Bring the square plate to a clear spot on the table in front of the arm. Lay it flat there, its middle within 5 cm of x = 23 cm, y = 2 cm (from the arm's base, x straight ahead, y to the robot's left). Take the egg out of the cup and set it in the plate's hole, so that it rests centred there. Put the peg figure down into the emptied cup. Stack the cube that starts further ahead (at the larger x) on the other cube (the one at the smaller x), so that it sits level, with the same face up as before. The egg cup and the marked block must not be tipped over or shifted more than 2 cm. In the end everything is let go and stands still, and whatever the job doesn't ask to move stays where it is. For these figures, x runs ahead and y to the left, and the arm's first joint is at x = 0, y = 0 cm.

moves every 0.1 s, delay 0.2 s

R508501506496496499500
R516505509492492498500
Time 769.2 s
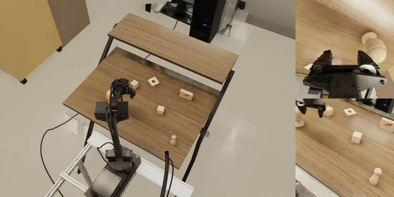C554 R470758443500592539400497508051

R523504517492492499500
R528506519492493499500
R525505517495496499500
R524506516494495499500
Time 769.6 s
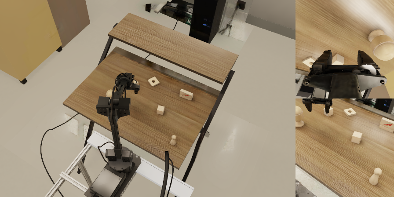C554 R477757450498595532400501493051

R525505519493492499500
R522506516494495500500
R523507514494494499500
R526507515492491497500
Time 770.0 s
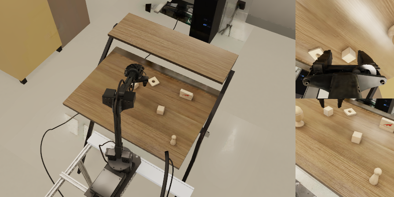C554 R485757458498596526401503484051

R528508518492490497500
R528511519491489498500
R526514516491489499500
R524516515492489500500
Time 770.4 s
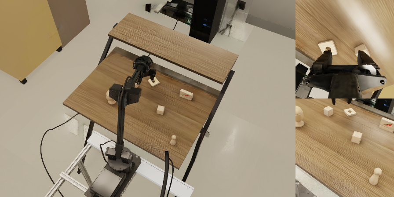C554 R494758466498598518405504469051

R519519510491490500500
R515521508492490500500
R510522506496494499500
R508521504499500498500
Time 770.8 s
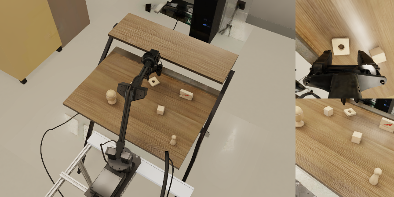C554 R502762473496600509412501453051

R505514500
R503511496
R502512494498501500500
R501512493497501501500
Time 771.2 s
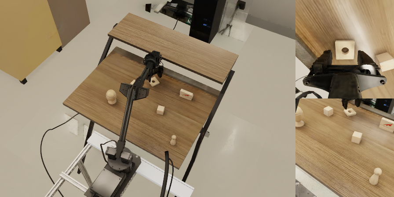C554 R504767475497600507414501450051

R502512493497500501500
R501512493497500500500
R500506497498502501500
R499500499499502501500
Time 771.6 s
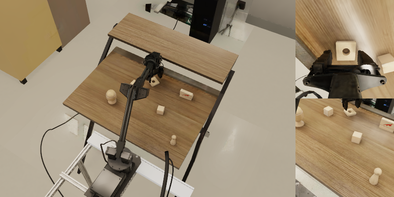C554 R504769475497600507414501449051

hold
R500503497
R500503497
R500503497
R500503497
R500503497
R500503497
R500503497
R500503497
R500503497
R500503498
R500503498
R500502498
R500503498
R500502498
R500503498
R500503498
R500503498
R500503498
R500503498
R499502498
R500502498
R500500499
hold
R499506499500499501500
R497511498
R497512497499499502500
R497511498
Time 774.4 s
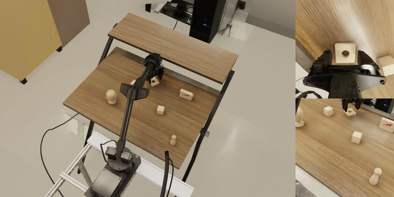C554 R504770474497600507414501450051

R499509500
R500509500
R500506500
R500499501501500500483
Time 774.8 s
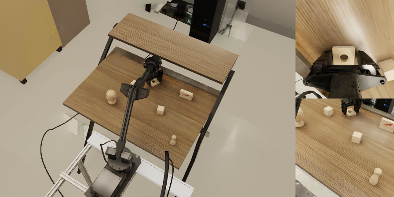C554 R504774474496600506414499450051

R501496503501500499483
R501497502500500499490
R500499501500500500491
R499501499500499500491
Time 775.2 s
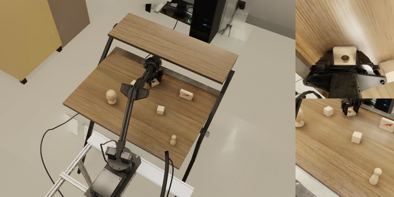C554 R504774474496600506414499450043

hold
R499490500
R499478500
R498478499
R500481501
R500487502
R500496502
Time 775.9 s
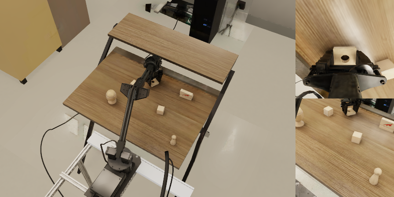C554 R503772473494600503414497449043

hold
R500498501
R500498501
R500498501
R500497501
R500497501
R499498500
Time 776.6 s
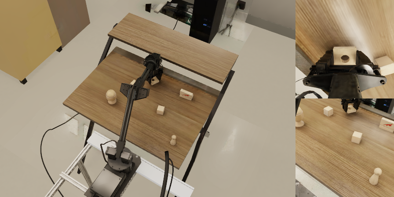C554 R503770474495600504414498449043

R499498500
R499499490500502500490
R498500479500505500490
R497494471501505500490
R496490466501504500490
R497488468501504499490
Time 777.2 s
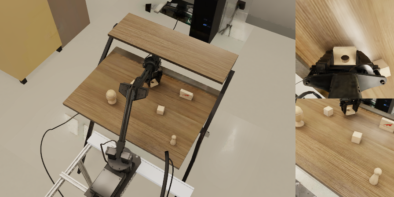C554 R502770469495600503413497452043

R496489468501504500490
R494490467501504500490
R494491468501504500490
R495491468502503500490
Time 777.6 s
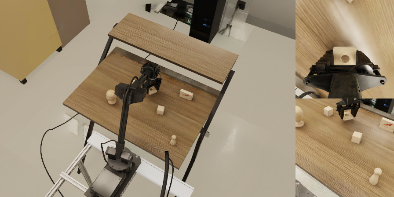C554 R500768455495600503410497456043

R495492466502504500490
R496492469501504500490
R495493469501504500490
R495494467502504500490
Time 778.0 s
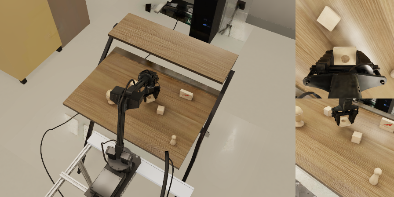C554 R498766442495600503408497460043

R496495475502503500490
R496496475502504500490
R495498469501505500490
R495501469501503499490
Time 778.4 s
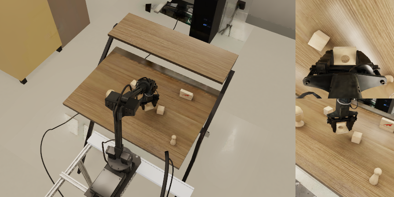C554 R496764430495600504407497464043

R496503474
R497508479
R499511483
R498514488500500501490
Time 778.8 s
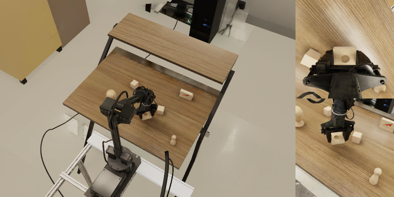C554 R494766418496600505405497468043

R498513493499500501490
R499512496
R499510496499500501490
R499510497
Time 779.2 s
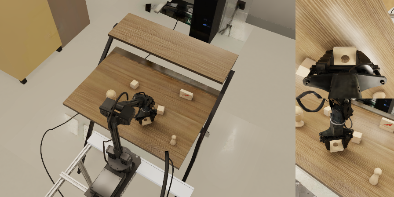C554 R494770415497600506405499468042

R500509499
R500508499
R499506498
R501501501
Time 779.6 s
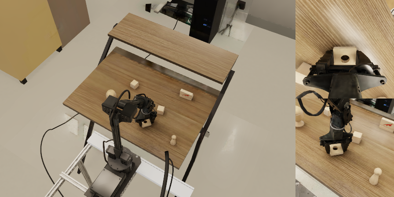C554 R493774414496600505405498468042

R502497504501500499490
R501498502
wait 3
R500496501501499500514
R500492501501499500509
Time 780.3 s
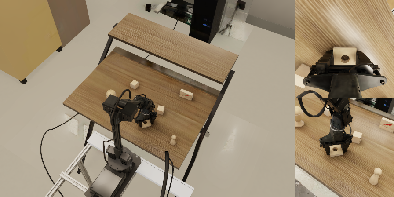C554 R493774414496600505405497468042

R499488501500502499507
R497486501499503499500
R493473506500507498500
R489461510500511498500
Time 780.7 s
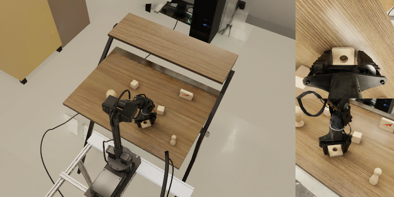C554 R493773413495600503405496471050

R480462519501511498500
R472468524501510498500
R468479525499508499500
R469488524498507499500
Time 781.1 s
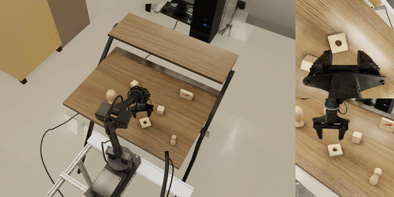C554 R487760418496600502401496490050

R475494518498505499500
R475494518498506499500
R473493520498509499500
R477494517499506498500
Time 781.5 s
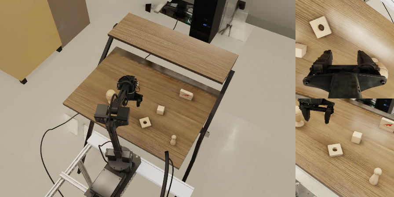C554 R477753427497600502400497504050

R477496517499507498500
R473495520499511499500
R481497514499506499500
R482499512499506499500
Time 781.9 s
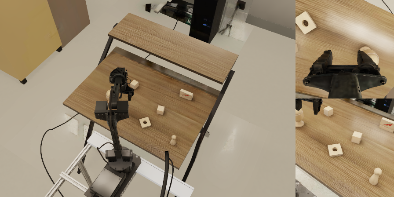C554 R467750435498600501402498520050

R479498516499512498500
R476501517499512498500
R477503515499512498500
R486503508498506499500
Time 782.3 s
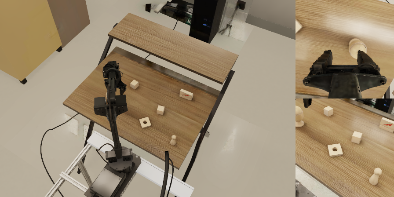C554 R459749441499600501407499536050

R491506508500505499500
R492509509502509499500
R493508507502506500500
R496508501500501500500
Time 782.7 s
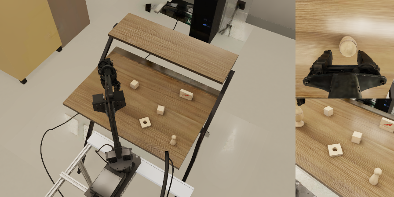C554 R454751445500600499413500549050

R499508498
R499509497
R499509498499499499500
R499508497
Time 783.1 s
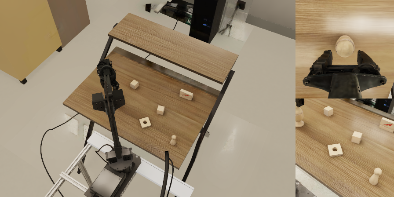C554 R453753447500600501414499552050

R499503500
R499497502500500501500
R499498501
hold
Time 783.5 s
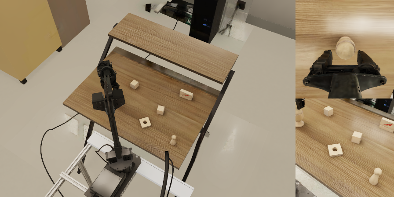C554 R454754446500600500414500552050

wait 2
R498508499
R497513498499499499500
R497514498
R497513497
R498510498
R499509499
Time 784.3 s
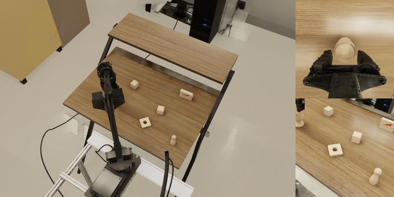C554 R453758446500600500414500551050

R499507500
R500502501500500500481
R501496504501500501481
R500497503501500501489
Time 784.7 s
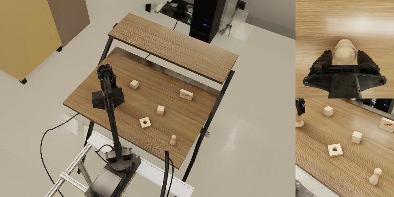C554 R453760446500600499414501551046

R501499501501500500491
R500500500500500500491
R500500500500500500491
R500494500
R500489499
R500484500
R500481500
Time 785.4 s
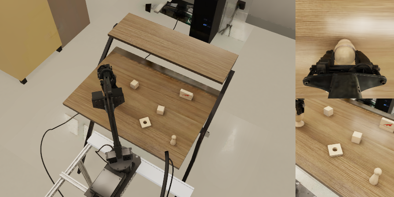C554 R453760446500600499414501551041

R500480501
R499480500
R499488501
R500496502
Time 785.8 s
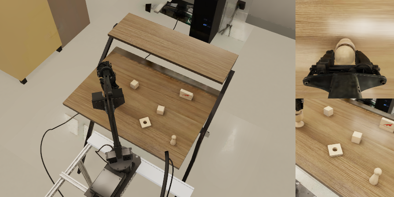C554 R453755445501600497414502551041

hold
R500498501
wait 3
R508496493499500500490
R515492484497500500490
R524492481499500499490
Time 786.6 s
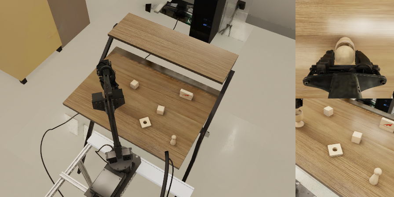C554 R453753445501600498414502551041

R532496481502500499490
R522498488
R522500487
R526502481
